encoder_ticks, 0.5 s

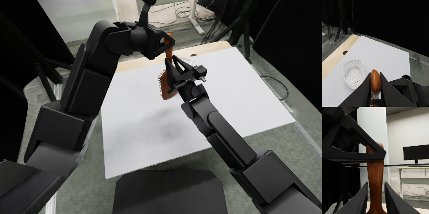R joints -9 10 35 -95 -17 -3 -16, 561 0 253, 79 47 39, 54 -84 -7, 26. L joints 30 -14 -24 103 53 -13 -63, 579 5 306, 44 -81 -39, -81 -54 22, 13. Torso joints 120. Base. Camera 217 25 572, 49 2 -87, 0 -100 -2
1946,2157,2443,964,1859,2011,1866,26,2387,1889,1780,3216,2647,1898,1334,13,120,0,0,2048

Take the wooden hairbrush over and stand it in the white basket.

1946,2157,2443,965,1859,2011,1864,50,2387,1890,1779,3216,2645,1900,1334,0,120,0,0,2048
